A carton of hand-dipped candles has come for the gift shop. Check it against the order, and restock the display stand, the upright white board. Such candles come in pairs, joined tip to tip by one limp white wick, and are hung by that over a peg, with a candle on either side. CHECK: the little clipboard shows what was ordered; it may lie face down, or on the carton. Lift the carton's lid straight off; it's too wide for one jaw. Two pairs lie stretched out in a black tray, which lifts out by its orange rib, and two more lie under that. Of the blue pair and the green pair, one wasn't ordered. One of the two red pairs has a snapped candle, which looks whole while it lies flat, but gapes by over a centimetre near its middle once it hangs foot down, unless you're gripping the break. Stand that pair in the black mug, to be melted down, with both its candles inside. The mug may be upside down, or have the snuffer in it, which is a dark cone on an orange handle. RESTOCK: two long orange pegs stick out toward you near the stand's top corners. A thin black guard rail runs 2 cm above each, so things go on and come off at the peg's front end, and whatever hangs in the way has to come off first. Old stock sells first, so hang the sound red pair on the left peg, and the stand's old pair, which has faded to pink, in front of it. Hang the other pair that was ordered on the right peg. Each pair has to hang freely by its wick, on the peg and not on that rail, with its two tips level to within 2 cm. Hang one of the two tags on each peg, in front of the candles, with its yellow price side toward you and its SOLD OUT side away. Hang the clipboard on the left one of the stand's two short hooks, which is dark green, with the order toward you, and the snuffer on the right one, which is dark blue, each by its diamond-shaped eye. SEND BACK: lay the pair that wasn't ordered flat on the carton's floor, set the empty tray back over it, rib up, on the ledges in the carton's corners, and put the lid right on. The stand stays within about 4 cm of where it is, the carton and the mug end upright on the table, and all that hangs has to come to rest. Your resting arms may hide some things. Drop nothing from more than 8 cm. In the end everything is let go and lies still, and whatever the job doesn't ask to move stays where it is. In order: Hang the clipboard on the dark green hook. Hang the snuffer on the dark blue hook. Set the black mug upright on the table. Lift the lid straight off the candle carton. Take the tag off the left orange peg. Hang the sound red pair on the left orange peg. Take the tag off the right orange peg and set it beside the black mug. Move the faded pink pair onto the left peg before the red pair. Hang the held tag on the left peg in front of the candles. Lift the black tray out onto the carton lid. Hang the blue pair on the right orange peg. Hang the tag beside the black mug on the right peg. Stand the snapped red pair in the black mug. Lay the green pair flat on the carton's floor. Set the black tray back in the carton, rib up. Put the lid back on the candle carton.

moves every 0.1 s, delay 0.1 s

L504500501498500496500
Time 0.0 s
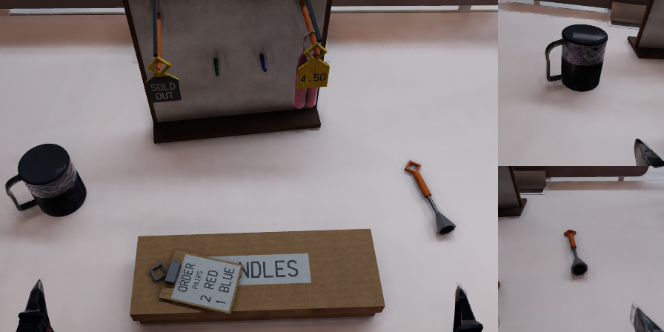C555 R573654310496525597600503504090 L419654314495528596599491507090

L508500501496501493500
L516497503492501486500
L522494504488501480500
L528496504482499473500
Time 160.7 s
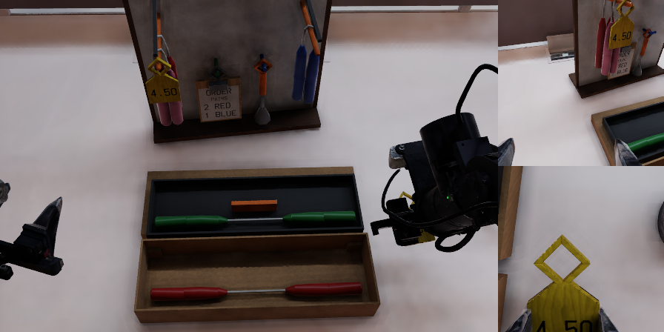C555 R556664339497593537598496519043 L434627330527526593596499472064

R468462531540495503490
R468459532541496505490
R468457532542497507490
R467454532542498508490
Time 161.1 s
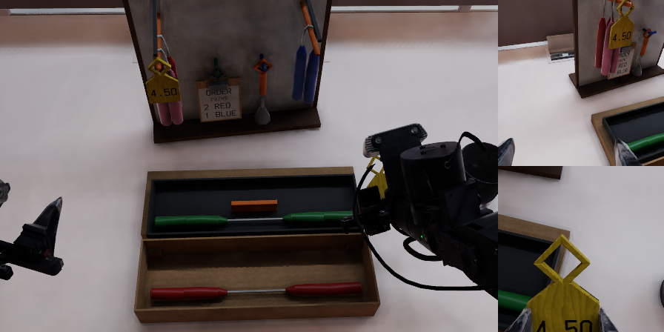C555 R544654347489566574597490522043 L434627330527526593596499472064

R466451530542499511490
R467450529542499513490
R470452528539500514490
R472452527537500515490
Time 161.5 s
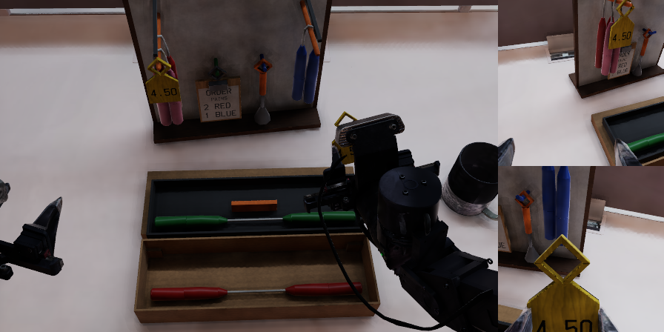C555 R531641358482522596598492521043 L434627330527526593596499472064

R478459525529500513490
R484465522523501511490
R492476516514501507490
R496486511507500503490
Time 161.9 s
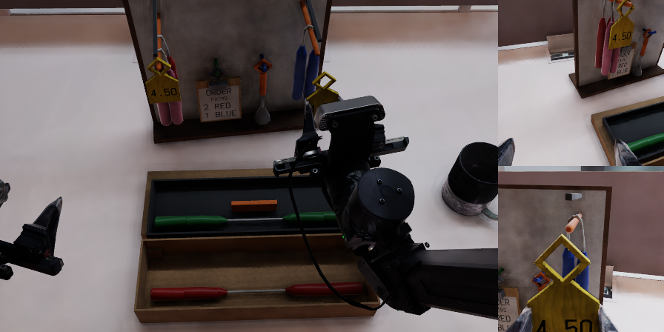C555 R522631368481489598598499519043 L434627330527526593596499472064

R499491506504500501490
R501494503
R500495501
R501494500
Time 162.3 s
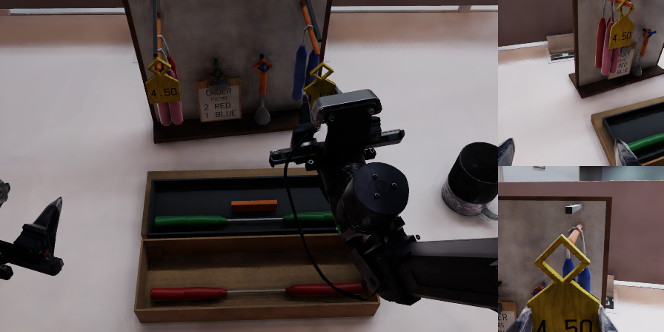C555 R522630370482486597598500518043 L434627330527526593596499472064

R500494500
R500494500
R500496500
R500498500
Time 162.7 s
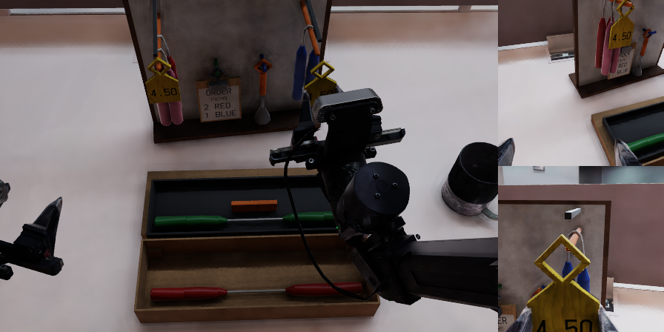C555 R522629370482485597598500518043 L434627330527526593596499472064

hold
hold
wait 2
R500500502
R499501504
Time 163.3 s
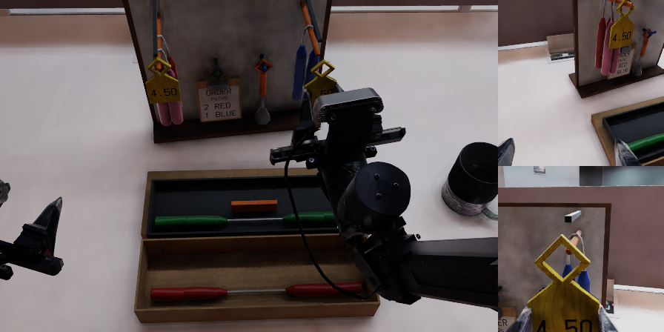C555 R522628370482484597598500518043 L434627330527526593596499472064

R499502507
R498502509
R499502510
R498503511
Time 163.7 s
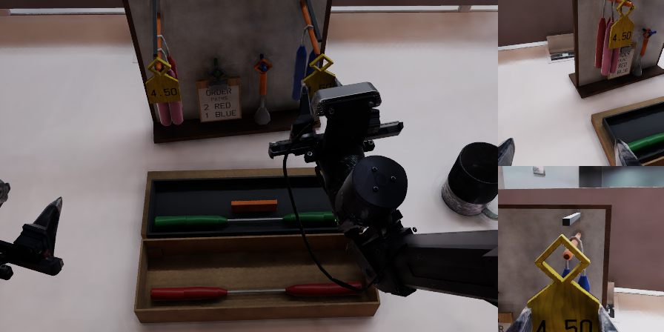C555 R522628373482483597598500518043 L434627330527526593596499472064

R498504511
R498504511
R498503511
R498503511
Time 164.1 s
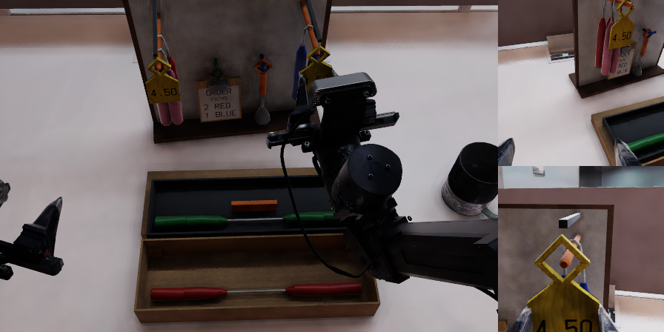C555 R521628376482483597598500518043 L434627330527526593596499472064

R498503511
R498504512
R499505510
R499506509
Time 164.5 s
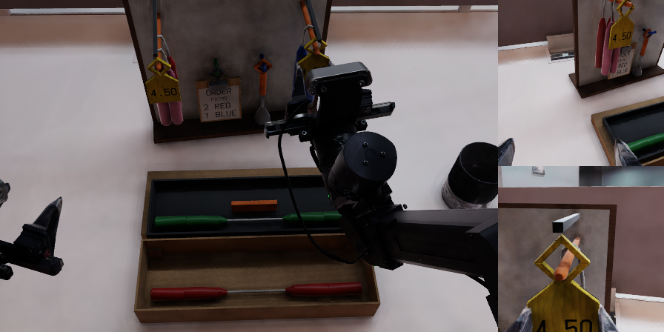C555 R520629381482483597598499518043 L434627330527526593596499472064

R499507505
R499507502
R500505500
R500502500
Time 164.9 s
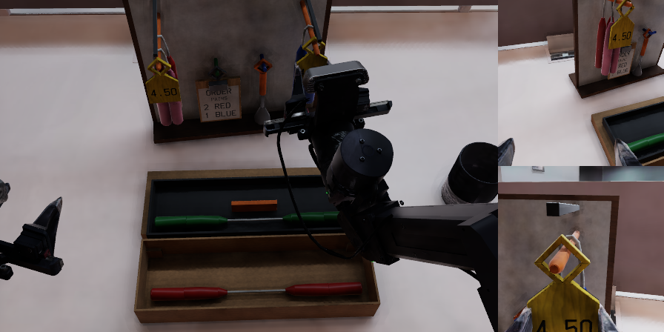C555 R520631383482484597598499518043 L434627330527526593596499472064

hold
hold
R500501500500500501520
R500501500500500501520
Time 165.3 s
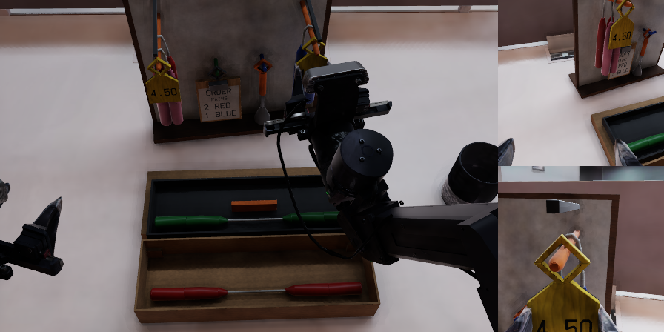C555 R520631383482484597598499518044 L434627330527526593596499472064

R500501500500500500516
hold
hold
hold
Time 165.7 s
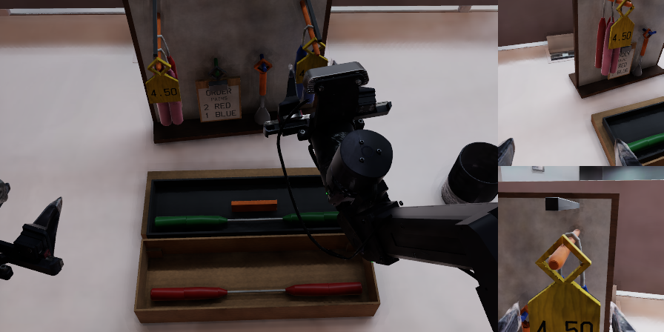C555 R520631383482484597598499518061 L434627330527526593596499472064

hold
R501500496
R501501493
R503502483
R504499475
R504500472499500498500
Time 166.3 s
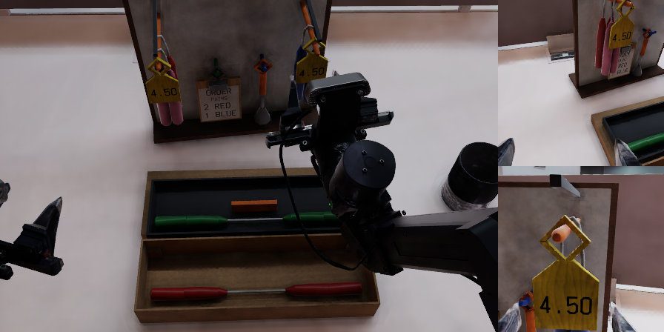C555 R521634379481485597598499519061 L434627330527526593596499472064

R504501473497499495500
R501506476492497488500
R498512479487496482500
R495519476481493476500
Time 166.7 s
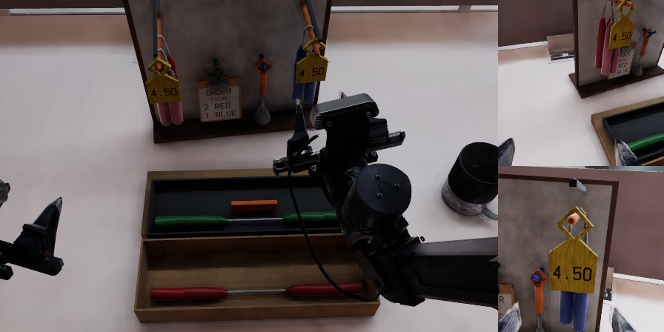C555 R522634369478493597597492521061 L434627330527526593596499472064

R495524472478491473500
R495528470477489471500
R496530469476488470500
R496529468476486471500
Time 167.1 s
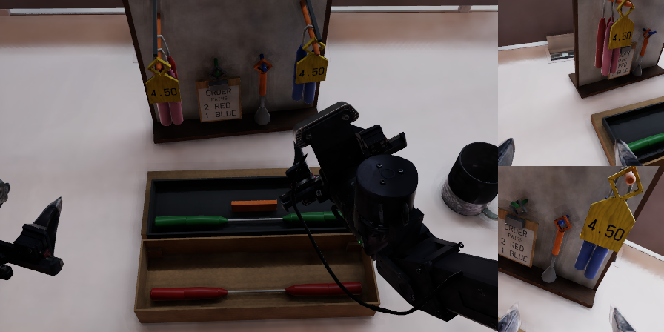C555 R521639361471521593590472534061 L434627330527526593596499472064

R497527467477485472500
R497527466476484473500
R498526465476484473500
R499525464476483474500
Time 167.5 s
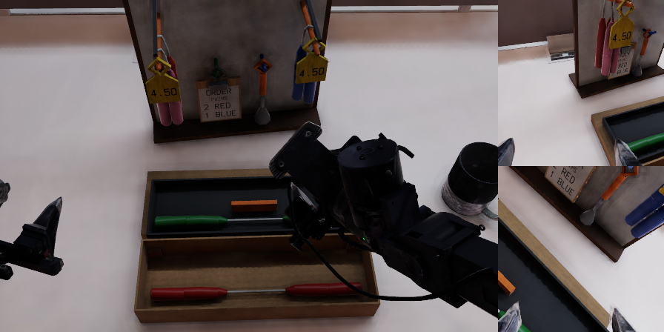C555 R518648349469560574565457562061 L434627330527526593596499472064

R500526463475482475500
R501527462474481476500
R501525461474480477500
R501523460474480478500
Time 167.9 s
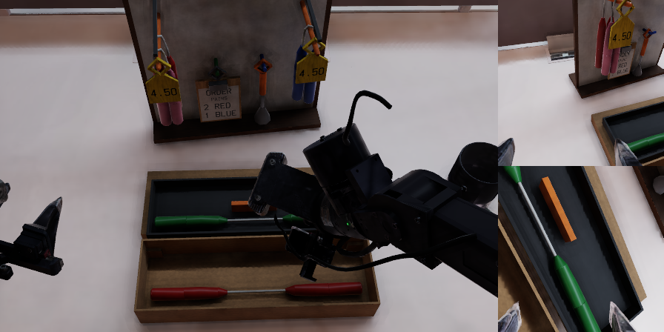C555 R517654340476583550540462583061 L434627330527526593596499472064

R502522460473480479500
R503520463475482481500
R504517466477484483500
R504511473483488488500
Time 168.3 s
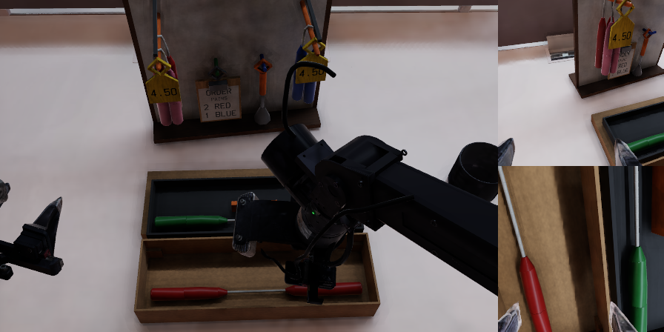C555 R515663327492599515509486599061 L434627330527526593596499472064

R504507479487491492500
R504502487492495495500
R504501491495497497500
R503500493497499498500
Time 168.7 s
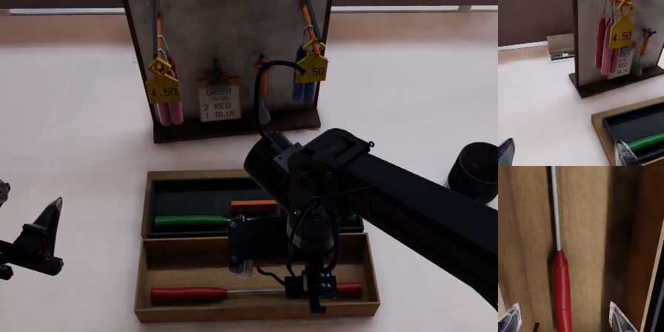C555 R515666323499600502499498600061 L434627330527526593596499472064

R503500494
R503500494
R503500494
R502499495
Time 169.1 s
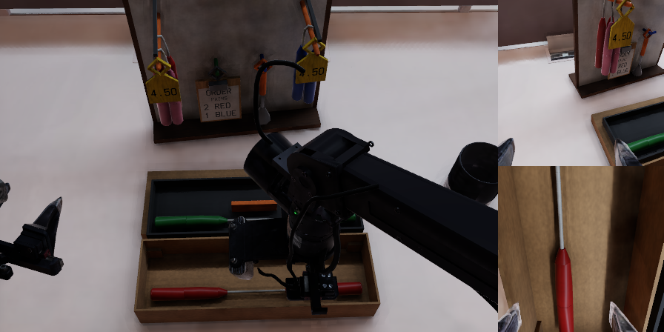C555 R515666322500600501499499600061 L434627330527526593596499472064

R501499497
hold
hold
hold
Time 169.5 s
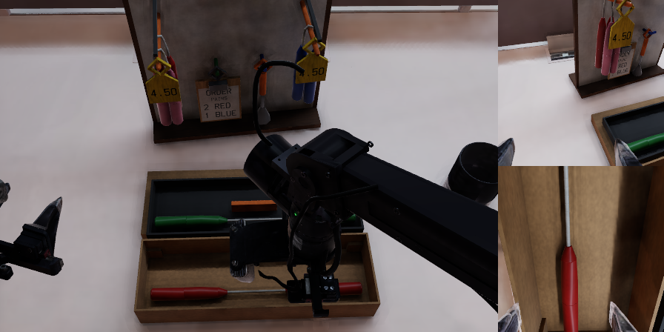C555 R516666321501600500499500600061 L434627330527526593596499472064

R500503500500500500465
R500506500500500500465
R500513500500500500478
R500519501
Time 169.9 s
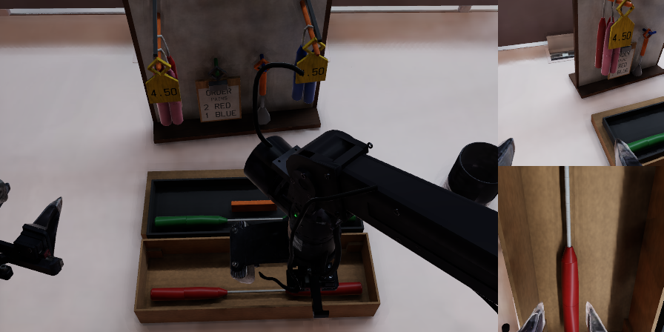C555 R516666321501600500498500600030 L434627330527526593596499472064

R499524501
R499526502
R499524502
R499521502
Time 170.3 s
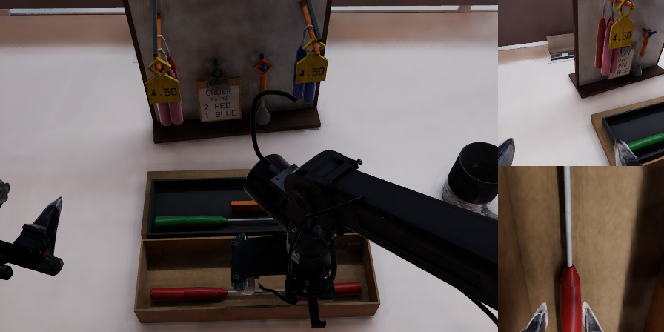C555 R516675320502600499498501600027 L434627330527526593596499472064

R499514503
R499509503
R500505502
R501503501
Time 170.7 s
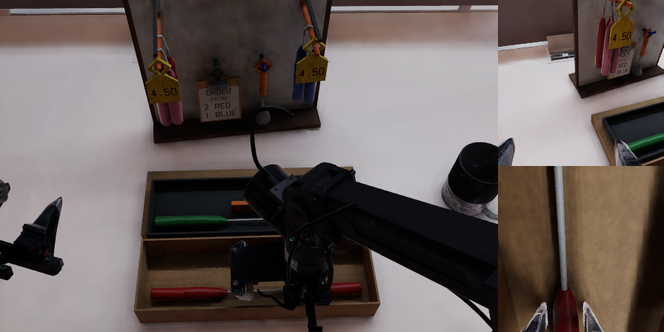C555 R515680321501600500499500600027 L434627330527526593596499472064

R501502501
R501502501
R501502501
hold
hold
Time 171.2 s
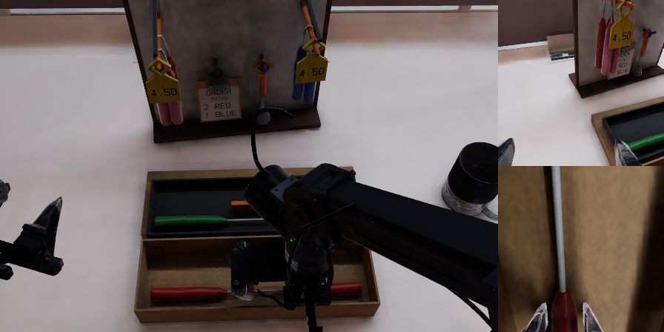C555 R516680321501600500499500600027 L434627330527526593596499472064

hold
hold
hold
R500500500500500501473
R500500500500500501473
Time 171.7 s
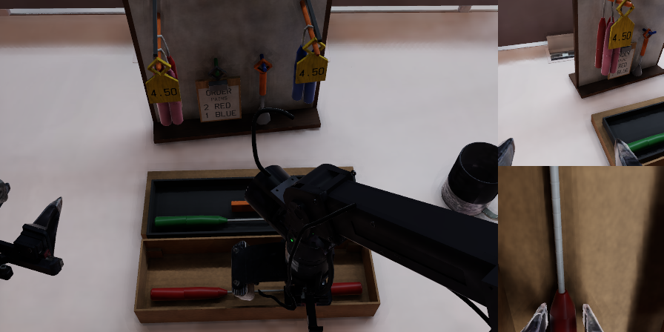C555 R516681321501600500499500600021 L434627330527526593596499472064

R500499500500500500485
R500499500500500500485
R500499500500500500485
R499495500
R499491500
R499482499
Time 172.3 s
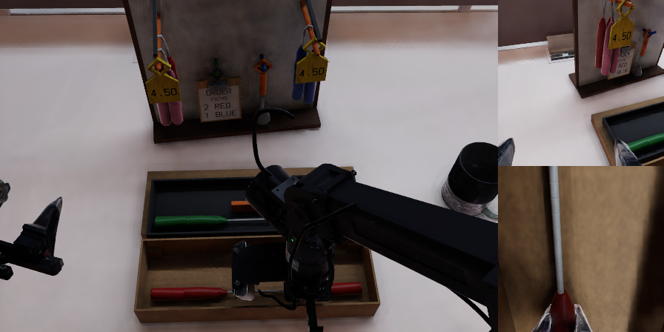C555 R516680321501600499499501600016 L434627330527526593596499472064

R499475499
R499467499502500500490
R499464498504500499490
R498457498509500499490
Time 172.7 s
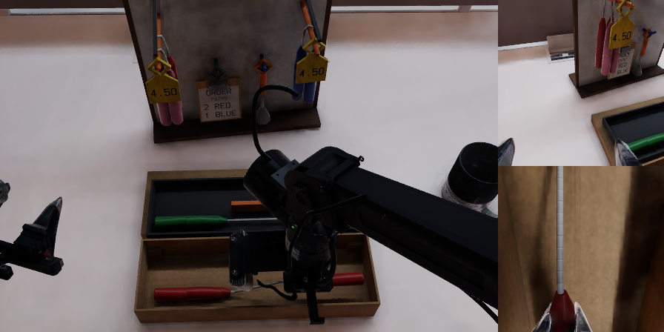C555 R515671321500600501498499600016 L434627330527526593596499472064

R497453499513501499490
R493449501520501499490
R489448501525502498490
R482448502530502499490
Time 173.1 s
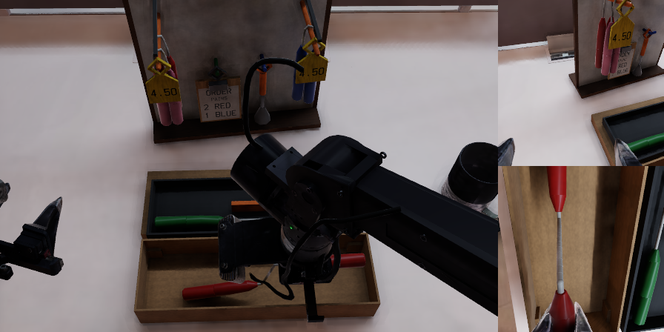C555 R512654320500598520496480598016 L434627330527526593596499472064

R477450504533503499490
R470456506534503500490
R466461506534503501490
R466468506530503501490
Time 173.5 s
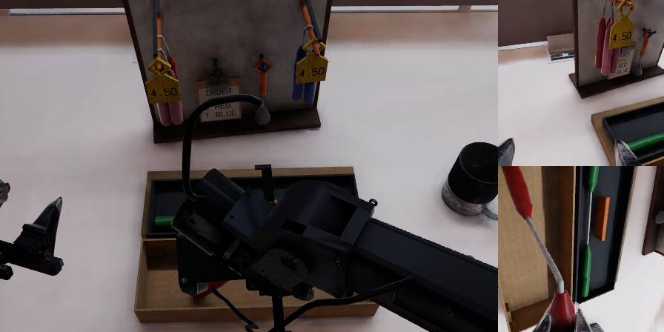C555 R503639319501586551495449586016 L434627330527526593596499472064

R465473507527503501490
R473472507521503502490
R479468505517503502490
R490461505511503502490
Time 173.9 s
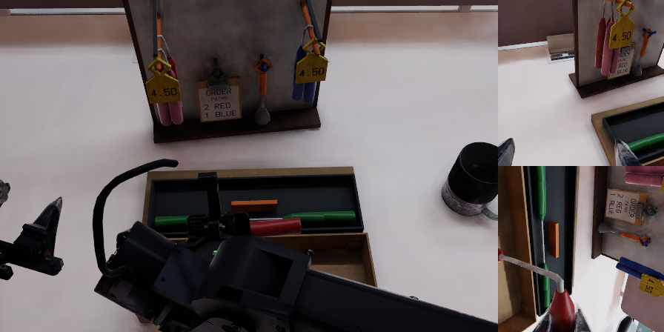C555 R489628320500565576494425565016 L434627330527526593596499472064

R498459503507503501490
R507466505504504501490
R512476505503505503490
R519487509501508506490
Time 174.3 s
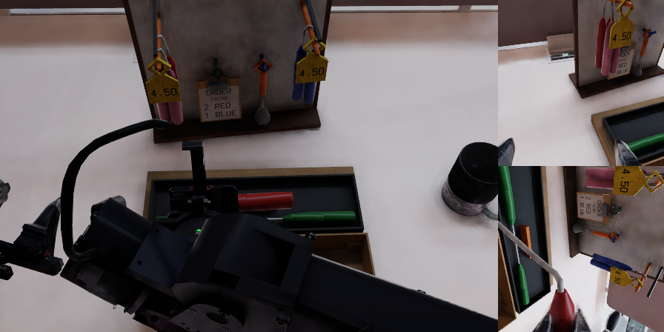C555 R488616320500561579498421561016 L434627330527526593596499472064

R524491511501509510490
R532491514501511515490
R534492516502513518490
R541491521503515522490
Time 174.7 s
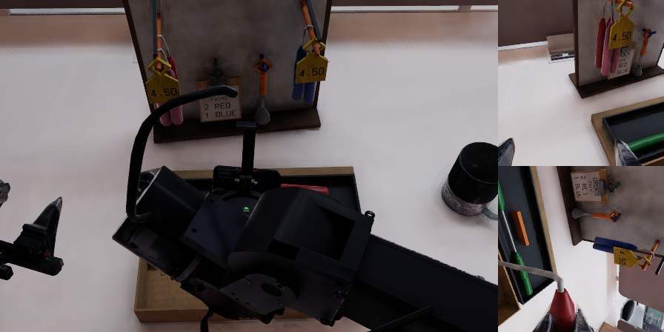C555 R496615323502562578509422562016 L434627330527526593596499472064

R546491523503516525490
R553489527505518528490
R555489529506518530490
R557489530509518530490
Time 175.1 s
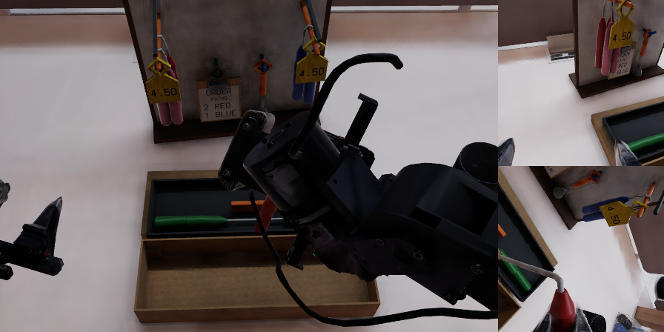C555 R519614332501562579547430554016 L434627330527526593596499472064

R557488530511517529490
R557486530513515527490
R557485531515514526490
R557485531517513524490
